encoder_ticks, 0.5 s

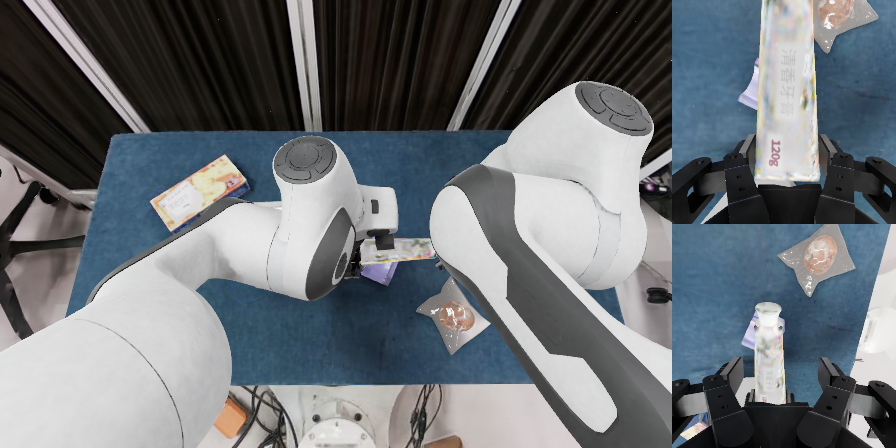R joints 6 -19 2 -141 15 121 40, 419 -144 275, -3 20 -98, -100 -9 1, 66. L joints -1 -3 -28 -140 -19 142 26, 425 -11 182, 0 -20 -98, -100 -7 1, 51. Camera 204 10 864, 37 2 -93, 5 -100 0
2117,1830,2075,438,2219,3428,2508,66,2037,2016,1729,451,1836,3668,2346,51

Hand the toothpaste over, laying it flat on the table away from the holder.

2117,1831,2080,437,2226,3445,2521,66,2030,1985,1731,428,1791,3669,2382,11
